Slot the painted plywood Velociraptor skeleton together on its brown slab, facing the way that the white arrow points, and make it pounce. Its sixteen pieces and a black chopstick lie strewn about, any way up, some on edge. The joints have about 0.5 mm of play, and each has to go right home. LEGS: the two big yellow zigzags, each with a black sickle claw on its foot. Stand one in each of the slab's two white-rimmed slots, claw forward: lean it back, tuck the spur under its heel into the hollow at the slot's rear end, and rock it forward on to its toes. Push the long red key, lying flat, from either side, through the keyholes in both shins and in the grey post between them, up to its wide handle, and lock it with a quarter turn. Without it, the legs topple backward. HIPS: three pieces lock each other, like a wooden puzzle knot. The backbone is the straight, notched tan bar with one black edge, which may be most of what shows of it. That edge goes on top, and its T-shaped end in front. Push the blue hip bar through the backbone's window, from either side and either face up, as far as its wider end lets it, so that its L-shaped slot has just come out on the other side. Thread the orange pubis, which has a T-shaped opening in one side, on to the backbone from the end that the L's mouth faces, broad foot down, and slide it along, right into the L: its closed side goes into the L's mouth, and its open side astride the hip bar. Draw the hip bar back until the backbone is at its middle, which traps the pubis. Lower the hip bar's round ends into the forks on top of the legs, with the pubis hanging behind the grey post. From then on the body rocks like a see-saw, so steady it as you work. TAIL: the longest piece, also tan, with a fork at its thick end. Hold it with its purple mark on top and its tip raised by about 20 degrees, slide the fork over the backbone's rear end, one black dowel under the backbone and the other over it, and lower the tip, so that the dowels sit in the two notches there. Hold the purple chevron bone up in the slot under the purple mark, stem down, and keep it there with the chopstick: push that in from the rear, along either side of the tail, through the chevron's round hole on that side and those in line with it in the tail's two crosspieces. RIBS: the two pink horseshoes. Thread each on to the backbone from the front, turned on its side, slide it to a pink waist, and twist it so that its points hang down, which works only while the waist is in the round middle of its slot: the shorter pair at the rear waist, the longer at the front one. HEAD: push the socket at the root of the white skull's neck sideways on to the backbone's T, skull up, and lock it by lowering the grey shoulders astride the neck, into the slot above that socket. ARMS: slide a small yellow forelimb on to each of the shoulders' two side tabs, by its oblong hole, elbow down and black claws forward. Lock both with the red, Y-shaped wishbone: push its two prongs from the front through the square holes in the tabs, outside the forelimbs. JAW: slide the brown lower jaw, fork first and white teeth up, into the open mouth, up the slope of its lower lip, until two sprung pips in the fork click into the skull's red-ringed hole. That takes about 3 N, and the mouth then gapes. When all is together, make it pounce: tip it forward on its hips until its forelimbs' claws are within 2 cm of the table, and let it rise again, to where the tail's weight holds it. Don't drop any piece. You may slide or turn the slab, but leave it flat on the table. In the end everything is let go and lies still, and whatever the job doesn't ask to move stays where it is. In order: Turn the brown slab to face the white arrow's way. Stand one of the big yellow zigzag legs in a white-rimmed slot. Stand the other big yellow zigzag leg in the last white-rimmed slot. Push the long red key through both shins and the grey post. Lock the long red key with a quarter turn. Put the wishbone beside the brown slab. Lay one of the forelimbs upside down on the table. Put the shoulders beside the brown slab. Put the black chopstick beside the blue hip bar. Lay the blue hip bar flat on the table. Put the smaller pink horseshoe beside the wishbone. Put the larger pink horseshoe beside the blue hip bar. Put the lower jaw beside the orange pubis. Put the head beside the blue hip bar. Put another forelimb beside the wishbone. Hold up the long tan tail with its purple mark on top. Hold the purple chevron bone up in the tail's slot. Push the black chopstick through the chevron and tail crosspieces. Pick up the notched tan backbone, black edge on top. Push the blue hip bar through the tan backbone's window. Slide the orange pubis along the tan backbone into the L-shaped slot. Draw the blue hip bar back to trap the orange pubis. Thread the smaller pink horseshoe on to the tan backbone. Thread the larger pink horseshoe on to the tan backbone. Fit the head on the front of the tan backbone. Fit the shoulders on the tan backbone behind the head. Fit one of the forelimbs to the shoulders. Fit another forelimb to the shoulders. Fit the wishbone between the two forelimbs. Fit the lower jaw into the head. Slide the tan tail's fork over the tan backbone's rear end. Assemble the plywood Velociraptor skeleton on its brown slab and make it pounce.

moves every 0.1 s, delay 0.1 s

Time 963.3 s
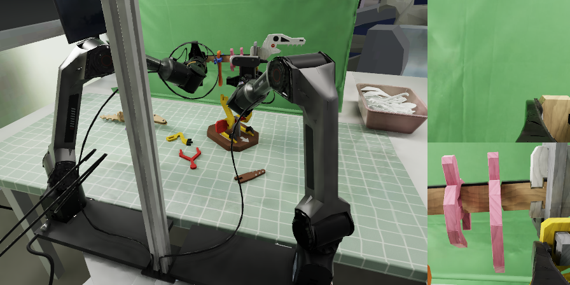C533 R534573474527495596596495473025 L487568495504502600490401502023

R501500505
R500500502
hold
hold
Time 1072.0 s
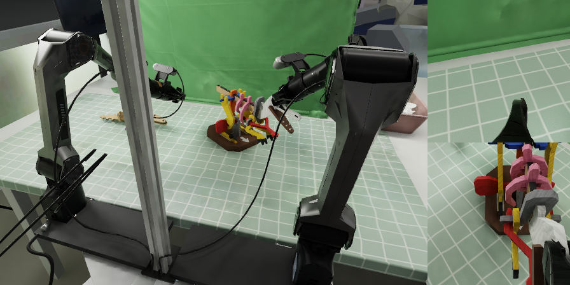C533 R544583435456566561581500559008 L466602496542546579586508450043

L477493504505507522500
L476493504504507522500
L476493503504508522500
L476493503503508523500
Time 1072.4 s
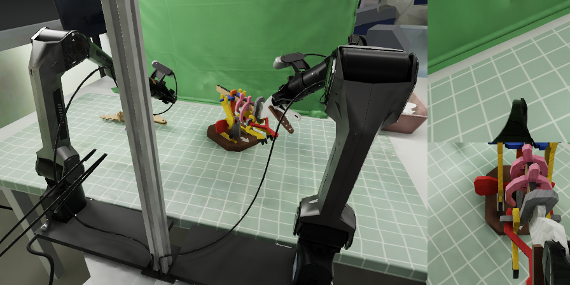C533 R544583435456566561581500559008 L458603496536553577577530444043

L476493502503508523500
L475493501502508522500
L475494500502509522500
L474494499501509522500
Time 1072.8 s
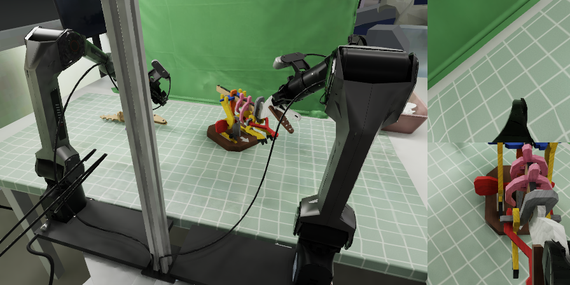C533 R544583435456566561581500559008 L451603496529560574560549437043

L474494498501510522500
L475494498500511521500
L475495497499511520500
L475495496498511519500
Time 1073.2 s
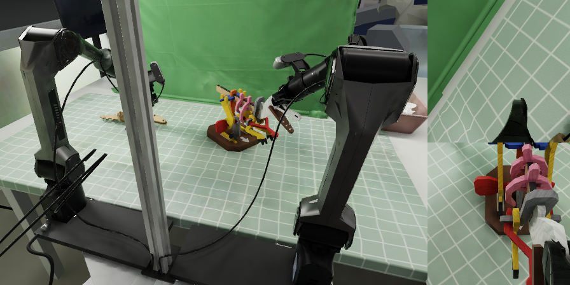C533 R544583435456566561581500559008 L442604495522567571536562430043

L475496495497511519500
L475497494497511519500
L476498493496512518500
L475500493495512518500
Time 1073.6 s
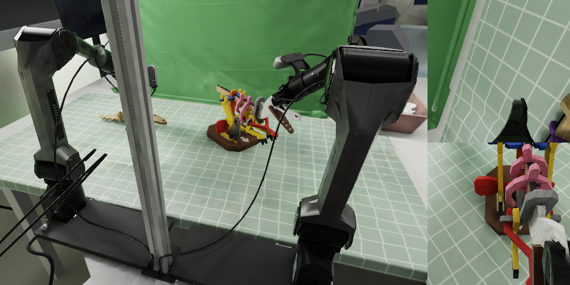C533 R544583435456566561581500559008 L435605493516574565512564424043

L477507494492511516500
L481511495491509513500
L485513496491507510500
L488515497491505507500
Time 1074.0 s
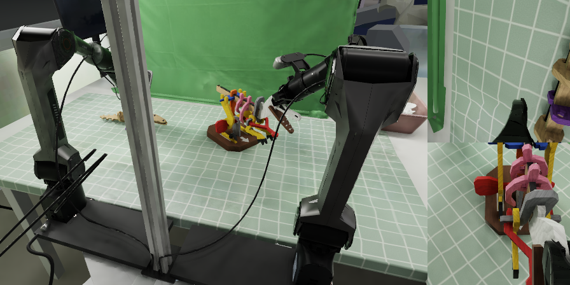C533 R544583435456566561581500559008 L428608491511581557490558419043

L491514497492504505500
L493511498493502503500
L495509498494501502500
L495508499495501501500
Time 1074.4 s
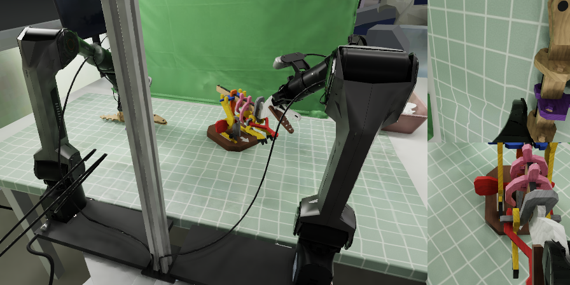C533 R544583435456566561581500559008 L425613490508587549481550415043

L495508499495501501500
L495508499495501501500
L496507499495500501500
L497504500497499501500
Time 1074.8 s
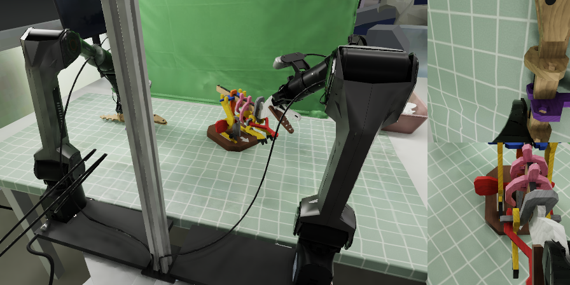C533 R544583435456566561581500559008 L424615489507589545478545414043

L498501500
L498499501
hold
hold
hold
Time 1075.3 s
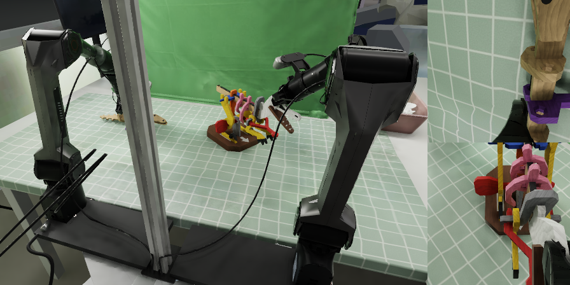C533 R544583435456566561581500559008 L424616489507590544478544413043

hold
hold
hold
hold
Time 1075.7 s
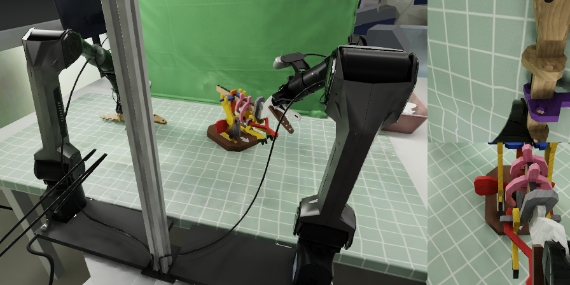C533 R544583435456566561581500559008 L424616489507590543479544413043

L500509503500501499500
L501516506
L501515506
L502514507502500498500
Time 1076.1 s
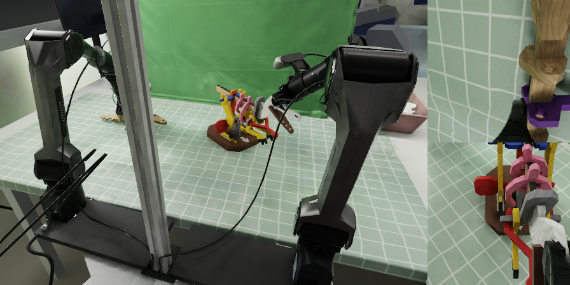C533 R544583435456566561581500559008 L423619490507591542478542412043

L501512506502500498500
L500513505502500498500
L500512504
L501509502
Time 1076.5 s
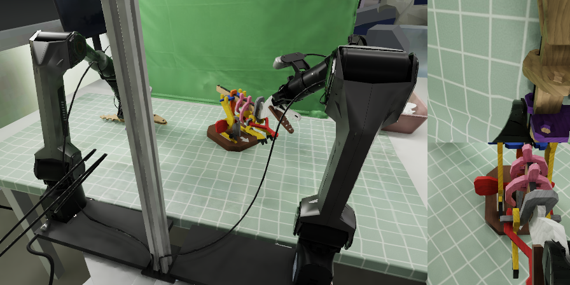C533 R544583435456566561581500559008 L423623492508590543478544413043

L501508502
L502508502
L502509503
L503509503
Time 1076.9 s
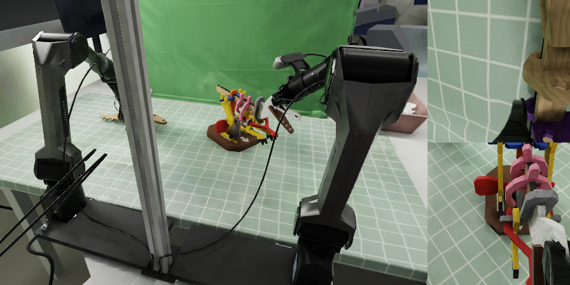C533 R544583435456566561581500559008 L423625492508590543478544413043

L503506502
L502503501
L502501501
L503501501
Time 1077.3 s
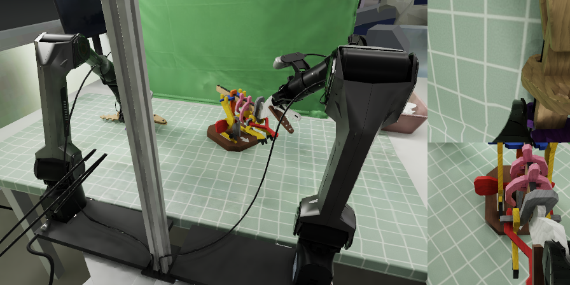C533 R544583435456566561581500559008 L423627493508590543478544413043

L503501500
L503501500
hold
hold
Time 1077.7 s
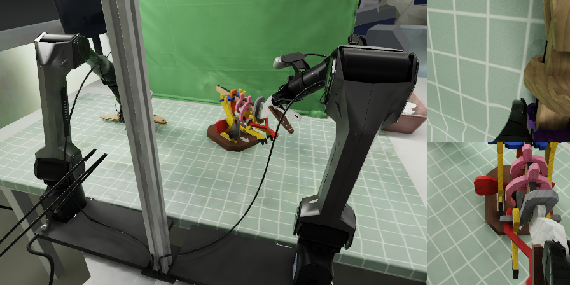C533 R544583435456566561581500559008 L424627493508590544479544413043

hold
hold
hold
L500499500500500499460
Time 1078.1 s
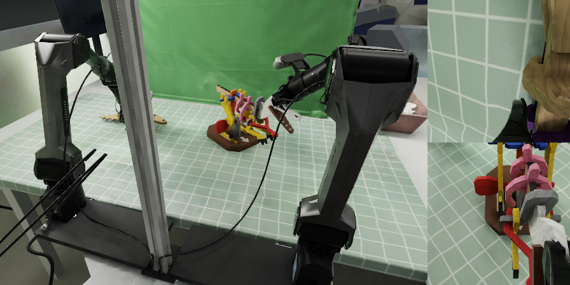C533 R544583435456566561581500559008 L424627493508590544479544413043

L500500500500500499460
L500500500500500499471
L500499500500500500478
L500499500500499500478
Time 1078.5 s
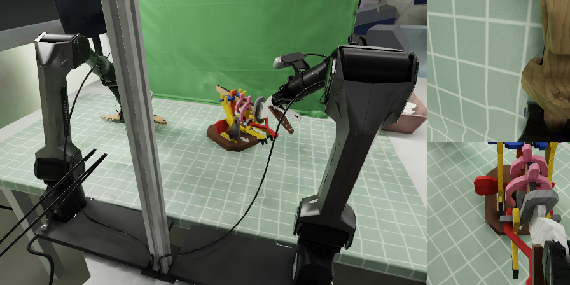C533 R544583435456566561581500559008 L424627493509589544479545413022

L499500500500499500478
hold
hold
hold
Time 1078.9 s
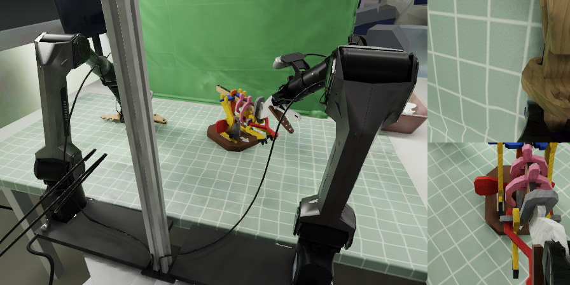C533 R544583435456566561581500559008 L424627493509589544480545413022

hold
L501487501
L502475502
L502470514506502503490
L503468529514504505490
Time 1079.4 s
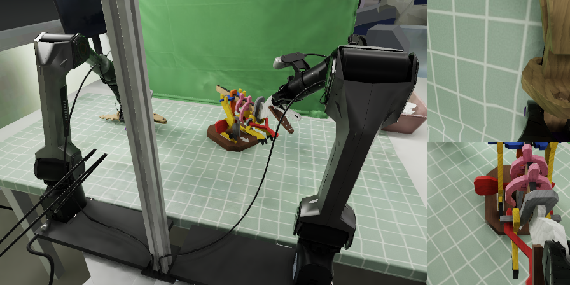C533 R544583435456566561581500559008 L424626493508590542480543412022

L507470540520507506490
L511470546524508505490
L517471546525509504490
L522471545524510503490
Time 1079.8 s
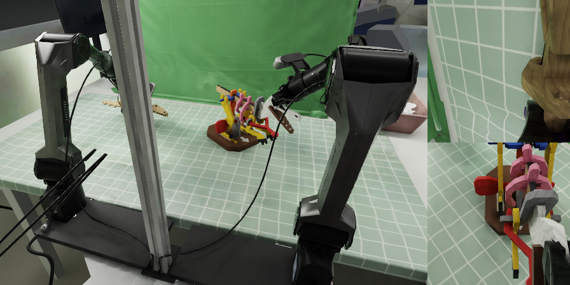C533 R544583435456566561581500559008 L425618503506582557472557422022

L518478532517508502490
L520476530518509501490
L524473530520510501490
L520476525516508501490
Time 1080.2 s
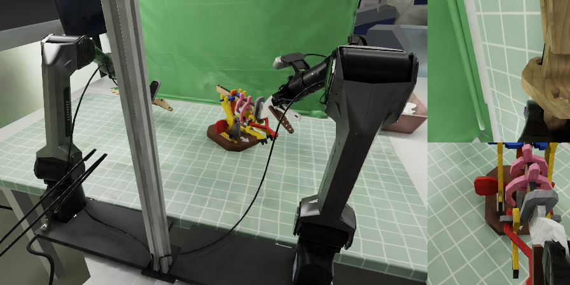C533 R544583435456566561581500559008 L430614512510571570465568436022

L523472525518508500490
L525468527520509501490
L530463529524511501490
L533460528525512501490
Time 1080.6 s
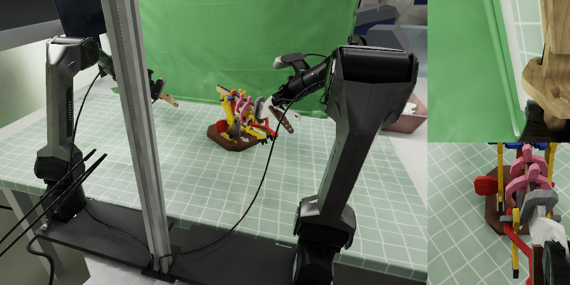C533 R544583435456566561581500559008 L437609519517558579460578451022

L536458524525513500490
L538458520525513500490
L542458514524515498490
L544458510524516497490
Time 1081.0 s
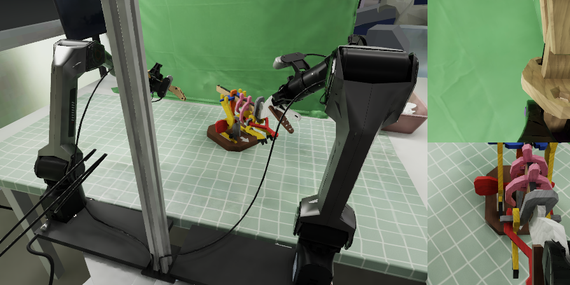C533 R544583435456566561581500559008 L447601526528539588455586476022

L546460504522517496490
L547461500521517496490
L535469499516513496490
L534470495515513496490
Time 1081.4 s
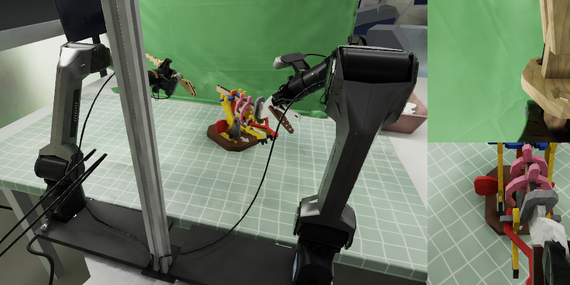C533 R544583435456566561581500559008 L461593527544522587455589500022

L536470492515515495490
L530472493513512496490
L534472489513514495490
L535473486513515495490
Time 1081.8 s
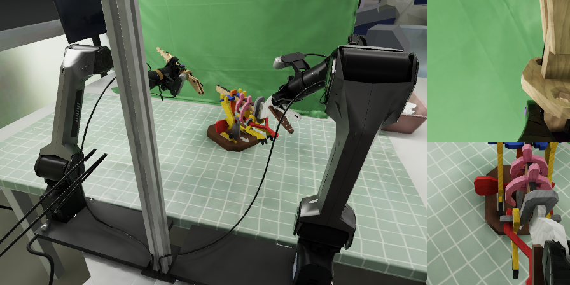C533 R544583435456566561581500559008 L470589525555511583459590515022

L530475487512513495490
L529477486511513496490
L525478487510512496490
L523479487510511496490
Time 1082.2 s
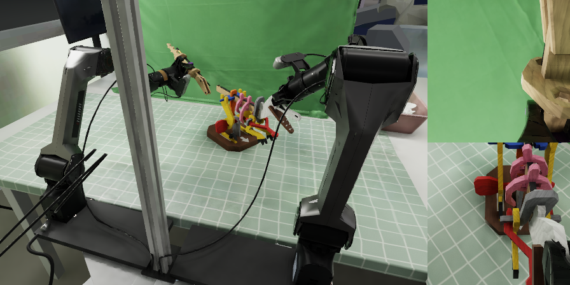C533 R544583435456566561581500559008 L478586521566503575465589528022

L520480488509510496490
L517481490508508497490
L512483493506505497490
L509484493505503497490
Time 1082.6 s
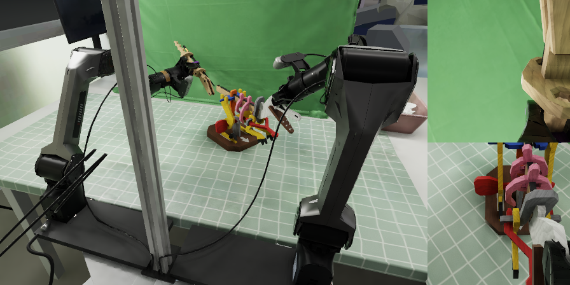C533 R544583435456566561581500559008 L484584518573498568469588535022

L508486493504502498490
L508487492504502498490
L508487491504501498490
L508485490505501498490
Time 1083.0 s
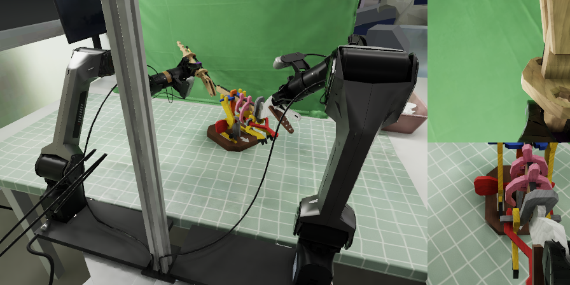C533 R544583435456566561581500559008 L486585516574498567470588536022

L505483493505500497490
L503481496505500497490
L501480498505500497490
L501480498505500497490
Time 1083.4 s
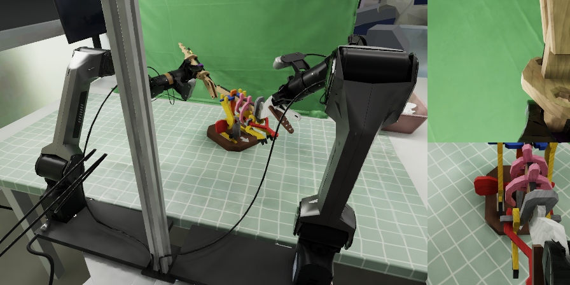C533 R544583435456566561581500559008 L487585514574498567470588536022

L501480498505500497490
L501481498505500497490
L501484498504500497490
L501489499503500498490
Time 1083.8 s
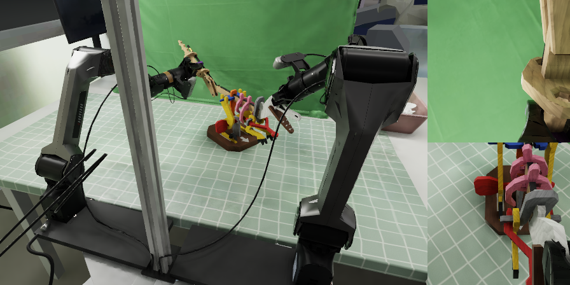C533 R544583435456566561581500559008 L487582514574496567471588538022

L501495500
hold
hold
hold
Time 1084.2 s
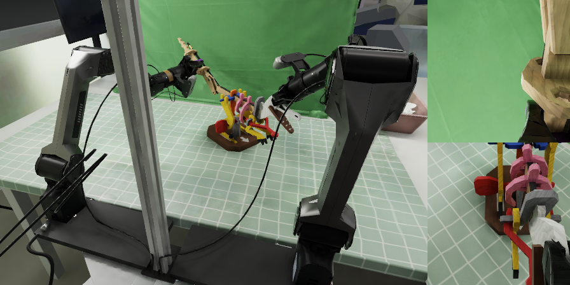C533 R544583435456566561581500559008 L487581514574493567472588540022

L500501499497500498490
L500504498495500496490
L502504496495500497490
L503504494496500498490
L502504495
L501504497
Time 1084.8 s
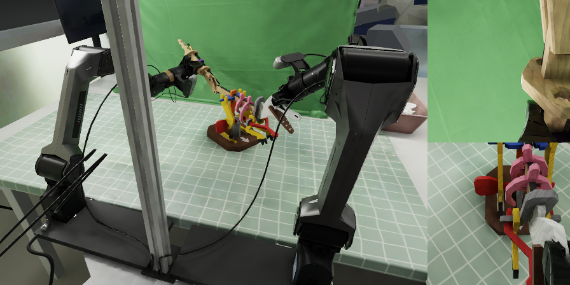C533 R544583435456566561581500559008 L488581513574493567475589537022

L499504499
L499504499
L499504499
L499503500
L499502500
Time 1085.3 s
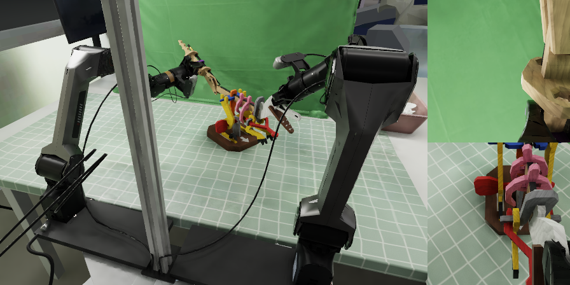C533 R544583435456566561581500559008 L488581512574494567475590536022

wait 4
L499501499
L498502498
L498501499
hold
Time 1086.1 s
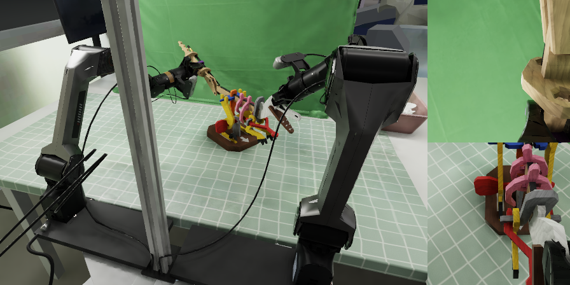C533 R544583435456566561581500559008 L488582512574495567475590535022

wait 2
L501499498
L502499496
L503499495502500499490
L504498494
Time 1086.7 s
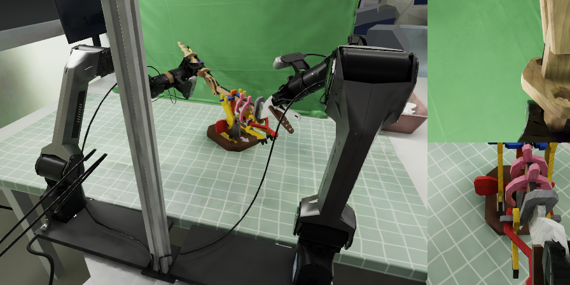C533 R544583435456566561581500559008 L488582511574495567475590535022

L506498493
L507499493
L507499492
L507499492
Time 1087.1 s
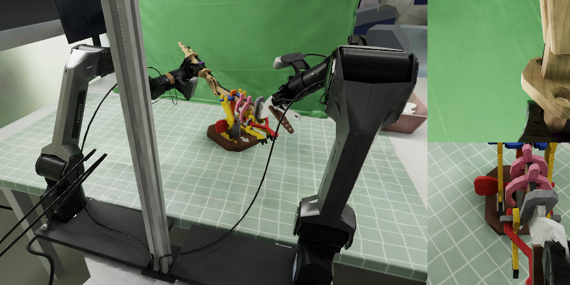C533 R544583435456566561581500559008 L489582510574494567475590535022

L507499492
L507498492
L507498492
L507499492
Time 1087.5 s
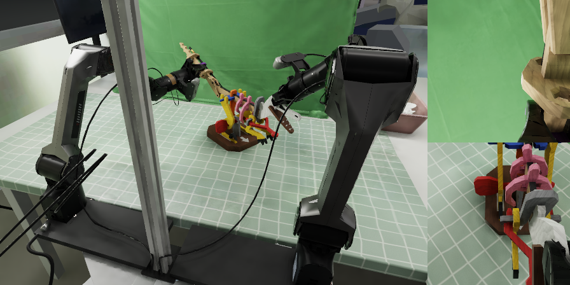C533 R544583435456566561581500559008 L491582507574494567475590535022

L505499494
L503499496
L502498498
L502498499
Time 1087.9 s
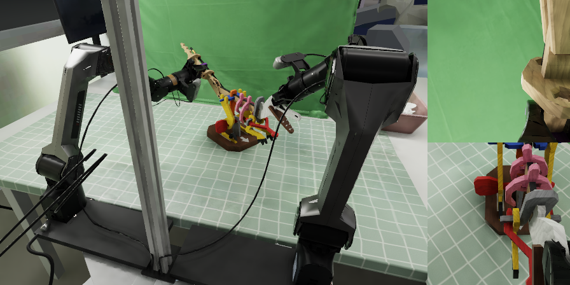C533 R544583435456566561581500559008 L492582506574494567475590536022

L502498499
L502499499
L502498499
L502499499
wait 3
